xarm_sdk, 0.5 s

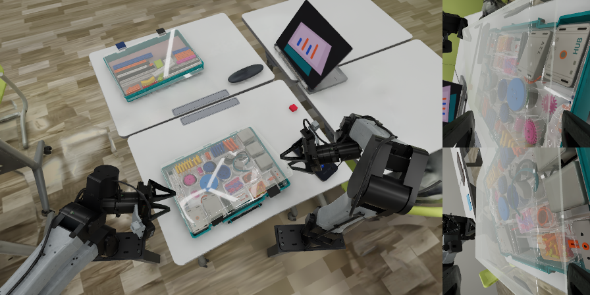R 210 -246 129, 5 89 -46, -2 -46 -89, 80. L 100 118 119, 10 -90 -43, -43 35 -83, 66. Camera -95 -18 830, 45 -3 -89, -5 -100 1
right.set_servo_cartesian([209.9, -245.7, 128.8, -117.2, -0.3, -2.9])
right.set_gripper_position(688)
left.set_servo_cartesian([100.1, 117.8, 119.0, -117.1, -20.8, -163.4])
left.set_gripper_position(573)

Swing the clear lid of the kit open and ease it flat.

right.set_servo_cartesian([212.4, -241.3, 145.3, -116.4, 0.3, -3.5])
right.set_gripper_position(686)
left.set_servo_cartesian([100.1, 117.8, 119.2, -117.2, -20.8, -163.2])
left.set_gripper_position(566)
